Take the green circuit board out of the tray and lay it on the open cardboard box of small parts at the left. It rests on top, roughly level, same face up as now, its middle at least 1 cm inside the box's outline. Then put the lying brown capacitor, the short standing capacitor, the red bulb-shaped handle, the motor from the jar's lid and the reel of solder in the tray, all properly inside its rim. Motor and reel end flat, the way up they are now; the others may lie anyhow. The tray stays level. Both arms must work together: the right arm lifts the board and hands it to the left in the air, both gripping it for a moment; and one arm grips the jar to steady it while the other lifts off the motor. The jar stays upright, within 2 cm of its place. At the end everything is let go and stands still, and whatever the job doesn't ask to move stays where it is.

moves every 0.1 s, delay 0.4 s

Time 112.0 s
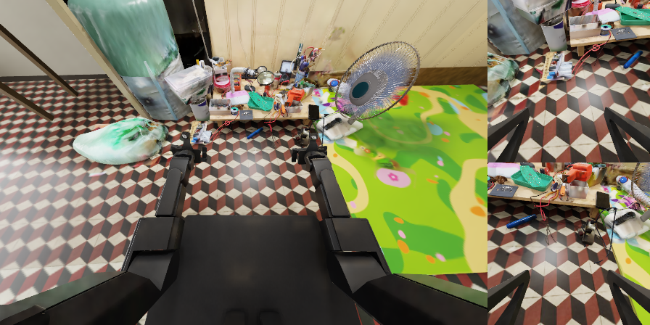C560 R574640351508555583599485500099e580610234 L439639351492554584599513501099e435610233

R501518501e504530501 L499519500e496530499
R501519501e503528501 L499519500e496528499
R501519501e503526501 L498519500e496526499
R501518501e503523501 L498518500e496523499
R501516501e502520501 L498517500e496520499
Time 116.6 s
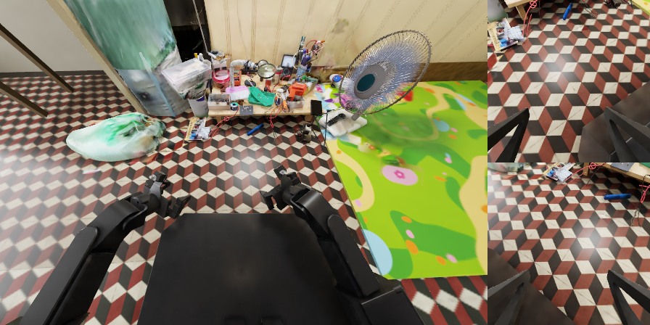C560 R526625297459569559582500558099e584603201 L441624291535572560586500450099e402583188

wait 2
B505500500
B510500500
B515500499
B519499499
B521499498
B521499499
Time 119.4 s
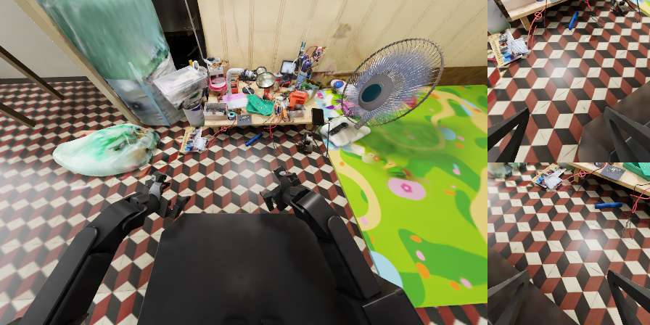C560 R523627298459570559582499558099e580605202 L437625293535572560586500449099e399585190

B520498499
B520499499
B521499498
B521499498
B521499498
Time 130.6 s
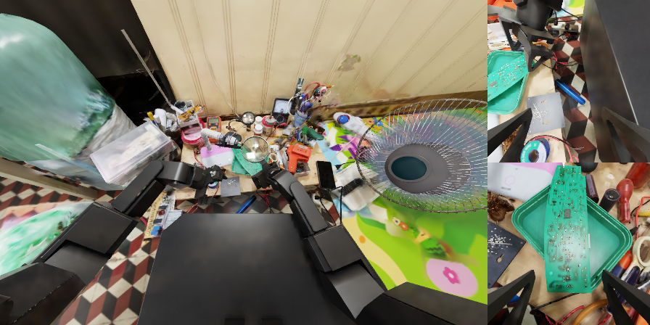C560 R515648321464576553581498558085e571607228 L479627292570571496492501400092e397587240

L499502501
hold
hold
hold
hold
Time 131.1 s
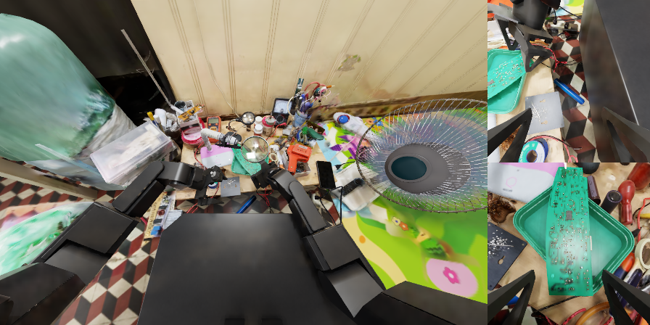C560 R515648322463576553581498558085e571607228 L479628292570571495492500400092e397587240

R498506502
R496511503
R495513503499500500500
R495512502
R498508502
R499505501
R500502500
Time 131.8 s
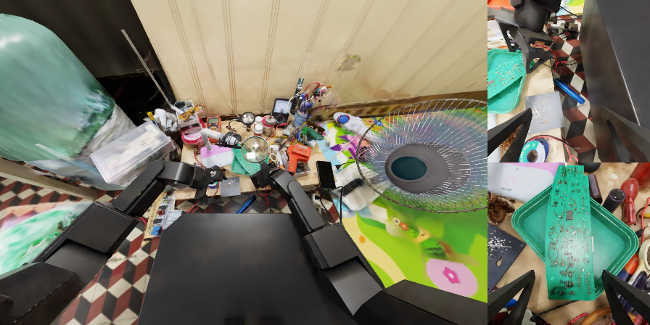C560 R513651322462576553581499559085e570607229 L479628292570571495492500400092e397587241

hold
hold
hold
hold
hold
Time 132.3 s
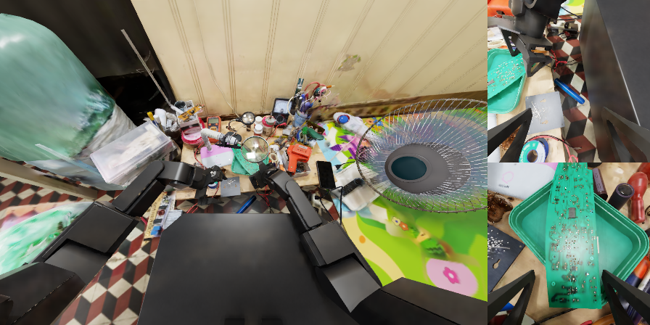C560 R513653323462577552581500559085e569607230 L479628292570571495492500400092e397587241

hold
hold
R501502501500500500471
R502502501500500500471
R502501502500500500484
R503501502499500500492
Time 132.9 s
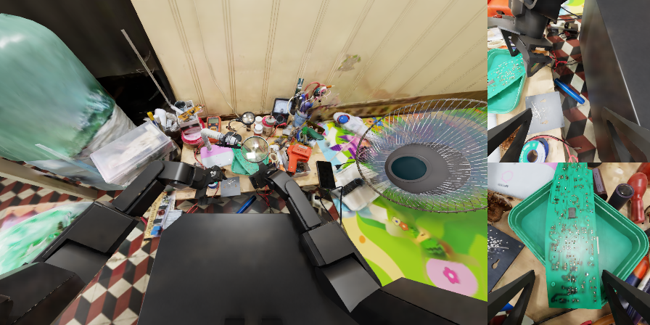C560 R513653323463577552581499559085e569607230 L479628292570571495492500400092e397587241

R503501502499500500492
R504501503500500500491
R504497502499500500490
R505492502497499499490
R504487501496499499490
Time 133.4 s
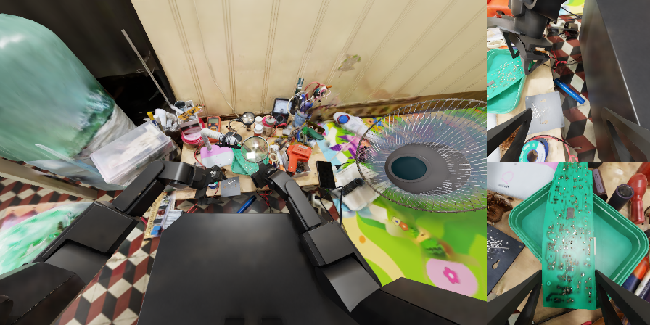C560 R513652323463577552581499559066e569607231 L479628292570571495492500400092e397587241

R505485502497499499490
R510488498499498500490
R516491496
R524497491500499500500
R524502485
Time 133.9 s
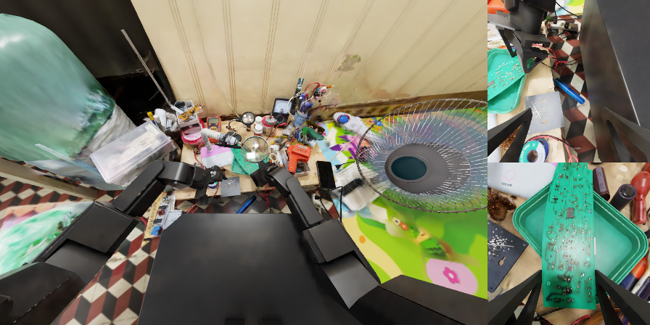C560 R513650322463581546579502561066e570606232 L479628292570571495492500400092e397587241

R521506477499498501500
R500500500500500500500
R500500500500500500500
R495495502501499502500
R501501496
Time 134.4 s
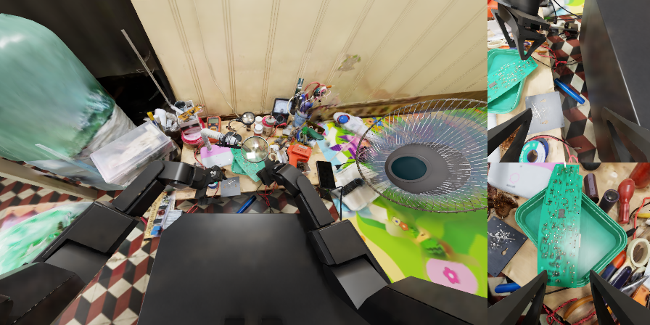C560 R519646319459579546577502564053e575606231 L479628292570571495492500400092e397587241

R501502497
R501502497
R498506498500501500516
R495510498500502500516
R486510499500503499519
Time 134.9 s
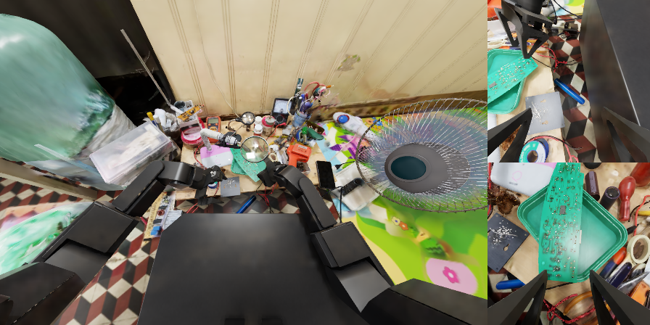C560 R519645320460579546577502564053e575606230 L479628292570571495492500400092e397587241

R478509499499503499511
R475508499499502501510
R481509500500502500506
R492513500
R496514499
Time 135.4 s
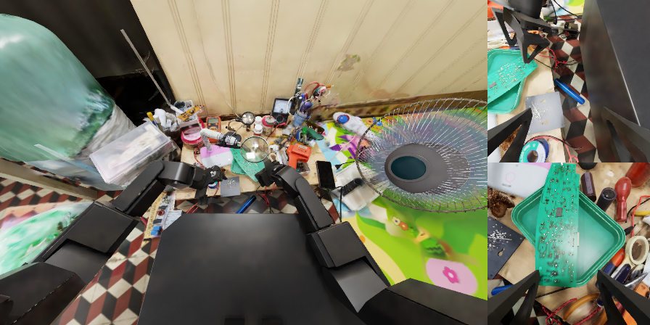C560 R515646322463579549580500560078e572606230 L479628292570571495492500400092e397587241

R500515500
R500514502
R499512503499500499496
R499511503
R498507502
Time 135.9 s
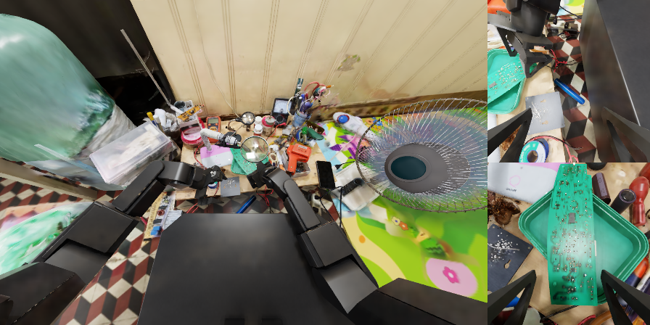C560 R510651322464579550581500559083e567607230 L479628292570571495492500400092e397587241

R499504501
R498502501
R498501501
R498501501
R498501501
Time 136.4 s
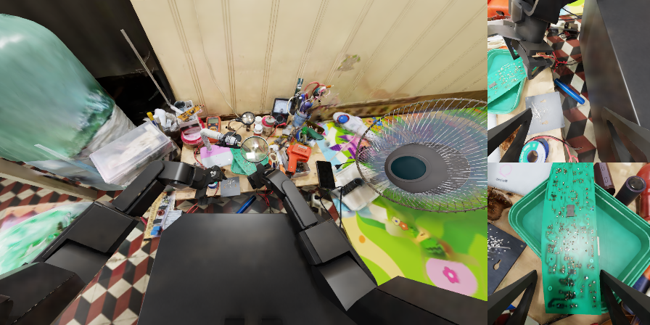C560 R511654322464579549581500558079e567607231 L479628292570571495492500400092e397587241

R499502501
hold
hold
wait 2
R500501501500500500477
R501501501500500500477
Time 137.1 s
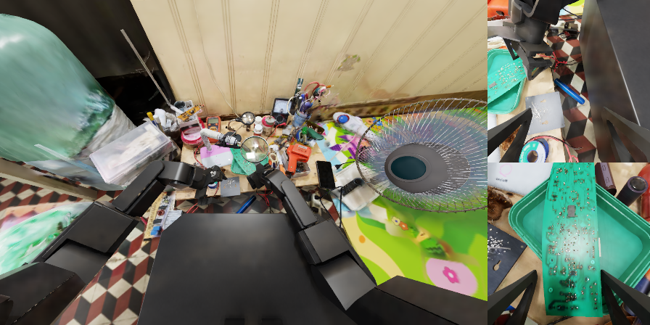C560 R510655322464579549581500559079e567607231 L479628292570571495492500400092e397587241

R501500501500500500489
R501501501500500500491
R501501501500500500491
R502501501500500500491
R502496501
R503492501499500499490
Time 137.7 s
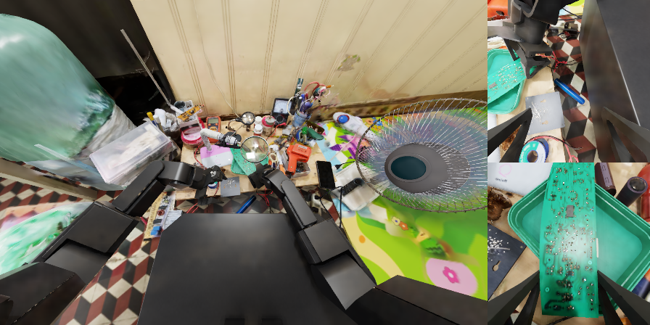C560 R510654323464579549581500559066e567607232 L479628292570571495492500400092e397587241

R503488501498500498490
R502486501497500498490
R500485502497499498490
R499485503497499499490
R498489503
R497492504
R499496502
R499496502
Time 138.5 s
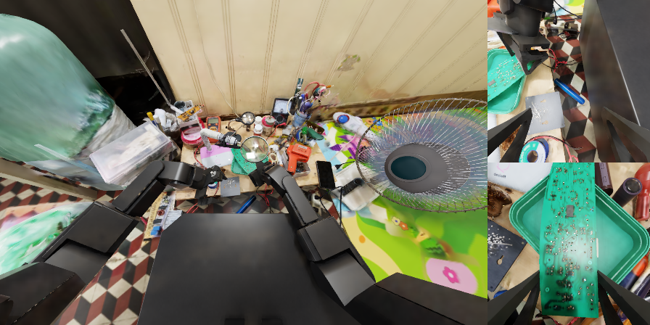C560 R512650322469585542580499560066e567607233 L479628292570571495492500400092e397587241

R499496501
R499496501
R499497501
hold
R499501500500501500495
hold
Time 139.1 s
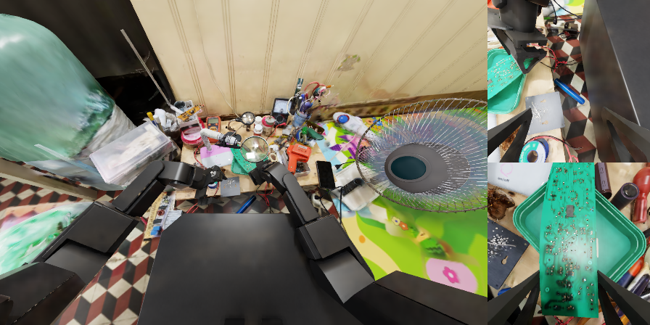C560 R512648323469585543580499560066e566607234 L479628292570571495492500400092e397587241

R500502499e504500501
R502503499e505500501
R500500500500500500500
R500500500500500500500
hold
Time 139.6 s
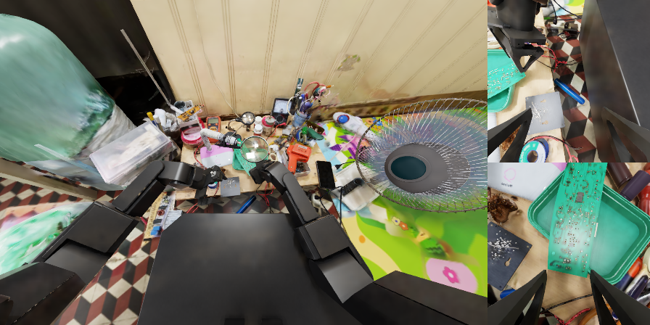C560 R511648323468585543581500559055e566607234 L479628292570571495492500400092e397587241

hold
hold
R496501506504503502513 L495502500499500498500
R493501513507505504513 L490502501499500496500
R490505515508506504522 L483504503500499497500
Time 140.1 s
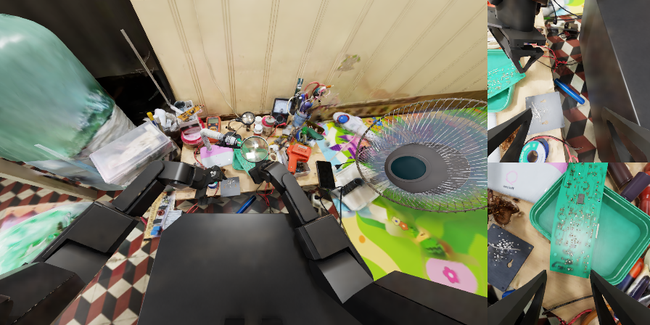C560 R510647323468584543581501559055e566607234 L479628292570571495492500400092e397587241

R487507516508507505516 L479503504500498497500
R485508515507507505520 L480504503499498498500e484488499
R488508516507507504513 L483506500498498499500e484486501
R489510516504505502508e493499515 L486507497
R491511516501503500500e496498521 L495503501
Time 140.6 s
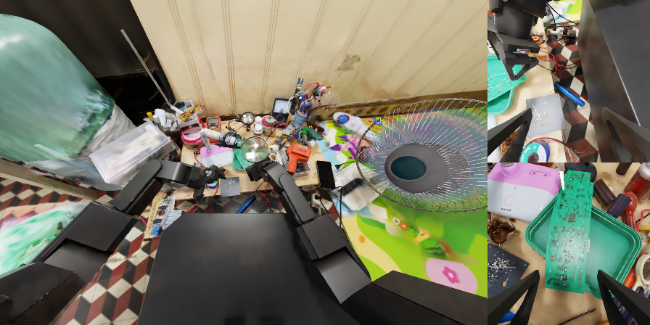C560 R507646330465574557585500552081e563607235 L476627293575566494491502400092e396586240

R489510517
R493512516499501500500 L499502500e493493505
R492513512 L499502500e492492506
R490511510499502501500 L495502499
R494508505
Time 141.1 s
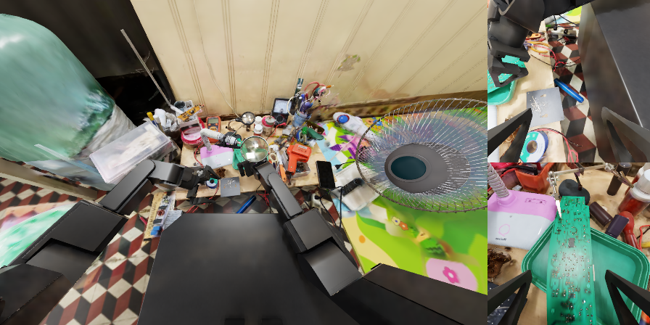C560 R502647339467567567589498545094e558607240 L472628292576564493492499400092e392582240

R497507500e502499507
R499506498e504500504
R499505498
R504506500
R505506500
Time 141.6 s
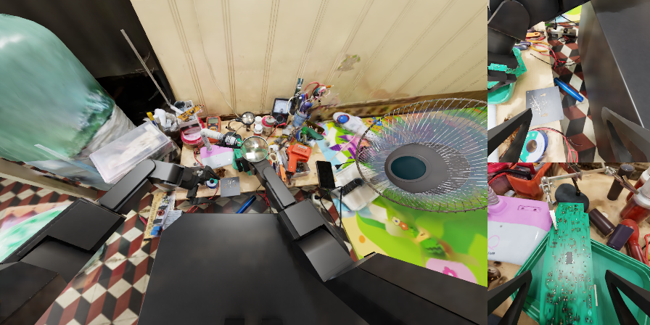C560 R499649344468566568591501542094e556605246 L472629292576565493492499400092e391581241

R504505500
R503503500
R501502500
hold
hold
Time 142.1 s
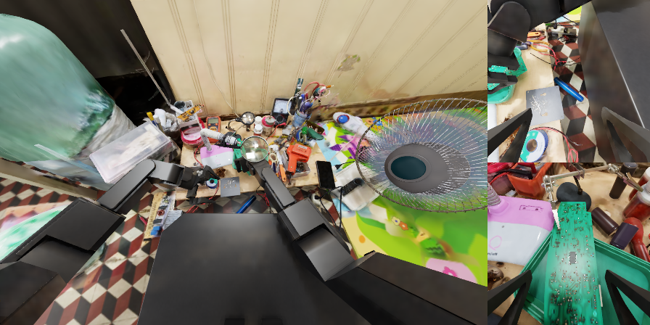C560 R499649343468567567590500543094e556605247 L471629293576565493492499400092e391580242

R498504503
R497506507
R496508508499500499496
R494508507
R492508506499500500495e499496515
R490508505e499496515
R491504502
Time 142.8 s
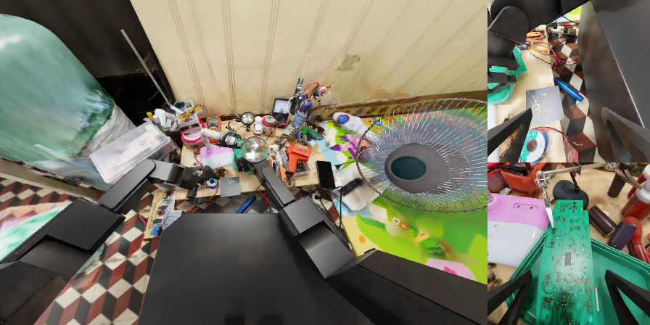C560 R500651346469567567590499543093e556604250 L471629293576565493492499400092e390580242

R497504499
R497504497
R497503497
R497502497
R497502497
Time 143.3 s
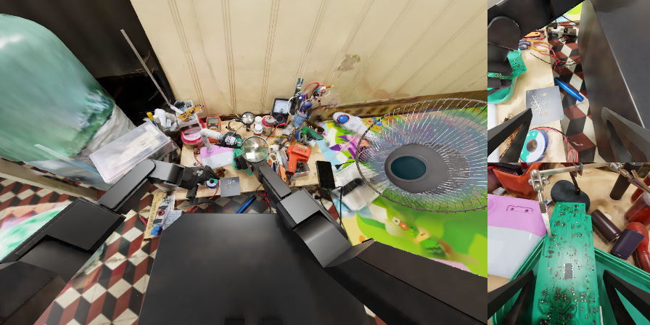C560 R498653349469567567590498543088e556603255 L471629293576565493492499400092e390580242

R497502497
R498502497
R498502498
R499501499
hold
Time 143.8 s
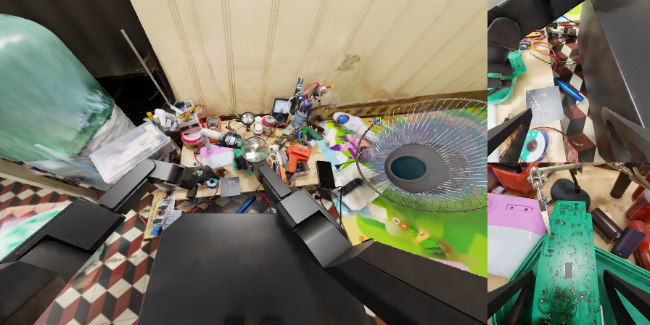C560 R498653349469568567590498543088e556603255 L471629293576565493492499400092e390580242

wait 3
R500502499
R500502499
R500502499
hold
hold
R499502499499499500472
R499503499499500500472
R500502500500500500485
R499502500500500500489
R500502500500500500489
R500502500500500500489e504500504
R500497499e507500503
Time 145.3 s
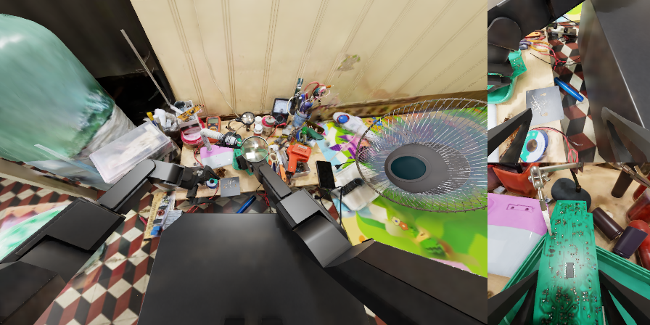C560 R497653348469568567590499543072e556603255 L471629293576565493492499400092e390580242

R501493499
R510493501501499500490
R515491503502499501490
R520494502502499501490
R521496500502499501490
R522498498501499501490
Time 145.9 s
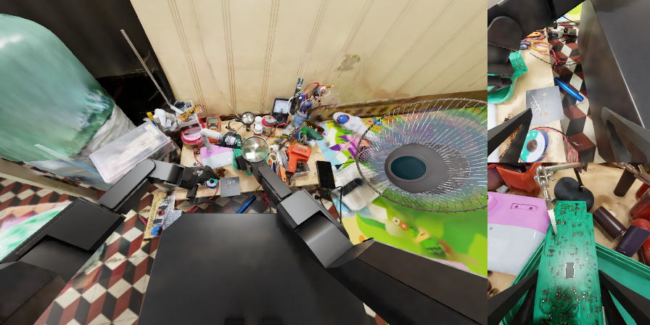C560 R497652347468568566590499544072e558603255 L471629293576565493492499400092e390580242

R523497499501499501490
R523491500501497501490
R522486500501496501490
R524481501502496500490
R523479500502496501490
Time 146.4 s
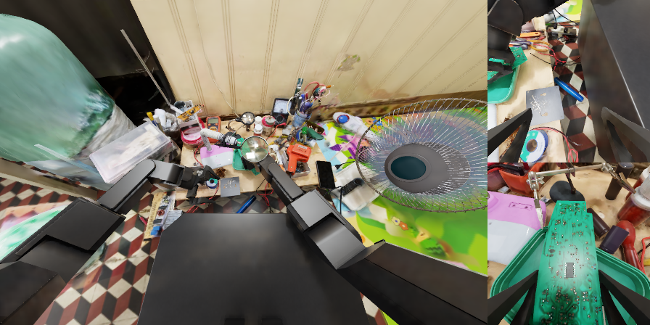C560 R505650347464567565587499549072e566602254 L471629293576565493492499400092e390580242

R523475497502495501490
R524472495501495500490
R525469494501495500490
R524467494502495501490
R523470487502496500490
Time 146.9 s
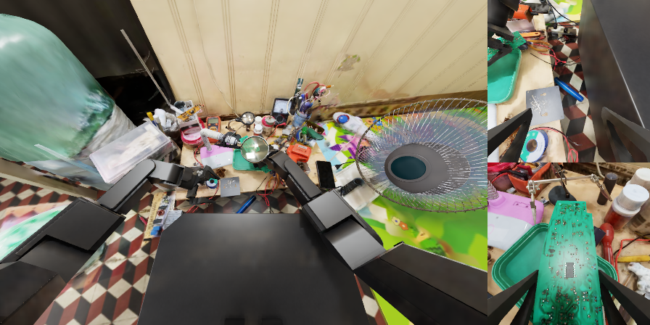C560 R514642346457567561582500558072e578600252 L471629293576565493492499400092e390580242

R523475480501497500490
R519484469500497501490
R518490464
R516494460
R514494460
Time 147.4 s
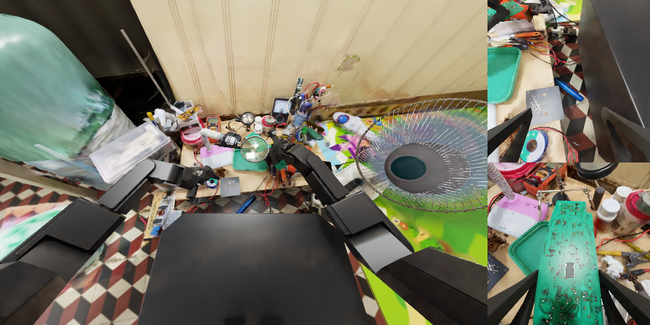C560 R525629340452567556576500565072e591597247 L471629293576565493492499400092e390580242

R511495461500498500490
R509496461501497500490
R496502464501493501490
R485510465500489500490
R475516473500487500490
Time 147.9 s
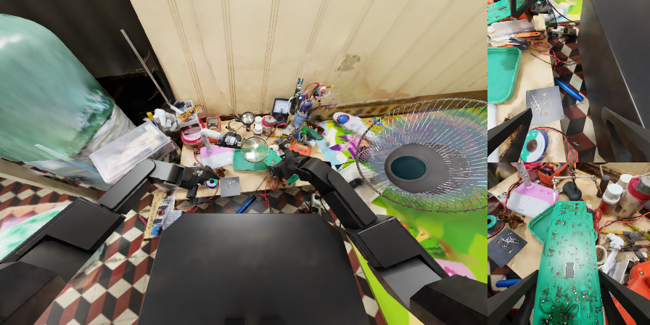C560 R532628320451569554574500567072e600595232 L471629293576565493492499400092e390580242

R470519477500485500490
R468521479499485500490
R468521484499485499490
R461510491501484500490
R458504495502483501490
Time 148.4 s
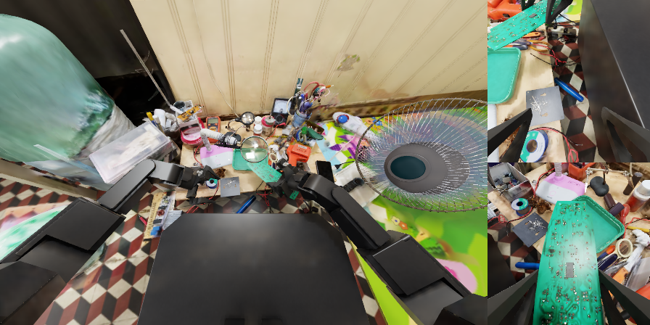C560 R523632304440568543559500581072e603594226 L471629293576565493492499400092e390580242

R457502495501483501490
R459502494501483500490
R461501495501484500490
R463501496501485500490
R472501499501490500490
